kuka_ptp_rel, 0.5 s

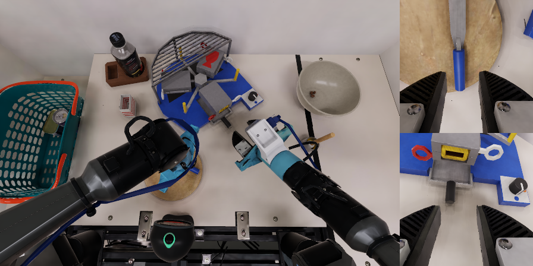R joints 18 76 -24 -40 -9 19, 313 -153 77, 68 34 -65, 59 -78 21, 39. L joints -52 101 -73 0 63 -113, 221 17 71, 5 -5 -100, 88 -46 7, 33. Camera 145 -25 588, 30 0 -95, 1 -100 0

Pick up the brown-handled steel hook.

R: PTP_REL {A1 6.33, A2 -4.88, A3 -3.91, A4 3.77, A5 24.78, A6 -13.40}
R: GRIP(39.0)
L: GRIP(33.8)
